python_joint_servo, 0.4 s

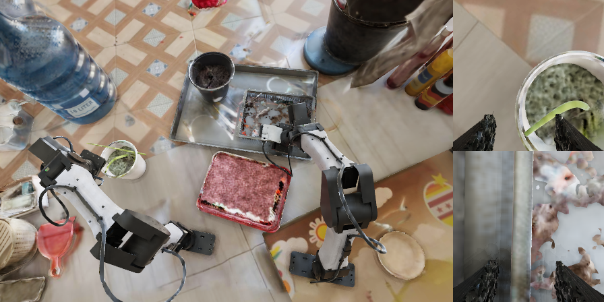R joints 19 120 81 -30 -22 -70, 415 -22 24, 19 45 -88, 98 -1 20, 43. L joints 63 85 77 -57 1 -12, 160 539 186, 21 36 -91, 95 -28 10, 44. Camera 51 19 891, 32 14 -94, 19 -98 -9
right.servo_j([0.334, 2.098, 1.411, -0.527, -0.376, -1.220])
right.gripper.move(0.043)
left.servo_j([1.104, 1.478, 1.341, -1.001, 0.018, -0.215])
left.gripper.move(0.044)

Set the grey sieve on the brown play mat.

right.servo_j([0.334, 2.095, 1.407, -0.527, -0.376, -1.218])
right.gripper.move(0.000)
